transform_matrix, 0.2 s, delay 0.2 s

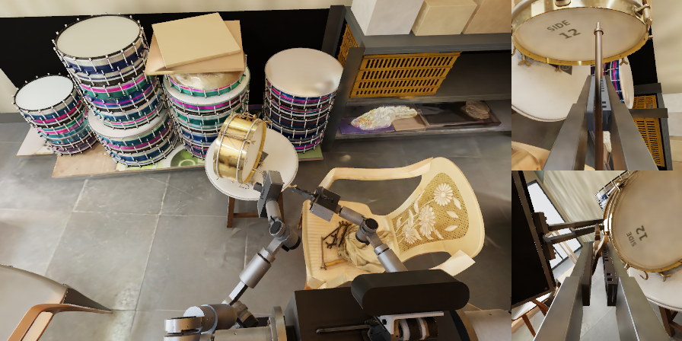R 545 36 369, 55 84 3, 71 -45 -53, 8. L 614 144 375, 93 4 -36, 36 -28 89, 5. Camera -46 230 1328, 58 -4 -81, -7 -100 1
right matrix: 0.433 0.715 0.549 0.545 -0.310 -0.454 0.835 0.036 0.847 -0.532 0.025 0.369; gripper: 0.008
left matrix: 0.065 0.358 0.932 0.614 0.961 -0.275 0.039 0.144 0.270 0.892 -0.362 0.375; gripper: 0.005

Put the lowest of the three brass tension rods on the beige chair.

right matrix: 0.432 0.715 0.550 0.548 -0.307 -0.457 0.835 0.040 0.848 -0.529 0.023 0.369; gripper: 0.000
left matrix: 0.063 0.358 0.932 0.614 0.961 -0.275 0.040 0.144 0.270 0.893 -0.361 0.375; gripper: 0.000
